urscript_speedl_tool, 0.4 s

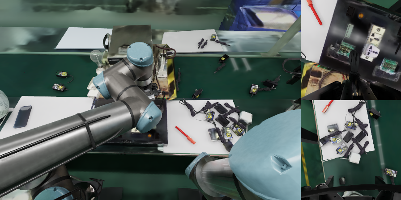R 561 446 307, 0 100 0, 19 0 98, 88. L -32 570 374, -1 99 17, -95 4 -30, 8. Camera 755, 0 85 53, 100 0 0

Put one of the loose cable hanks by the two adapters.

speedl(in_tool([0.000, 0.000, 0.000, 0.00, 0.00, 0.00]), a=5) # right
rq_move(0) # right
speedl(in_tool([-0.082, 0.267, 0.003, 0.03, 0.01, 0.12]), a=5) # left
rq_move(255) # left
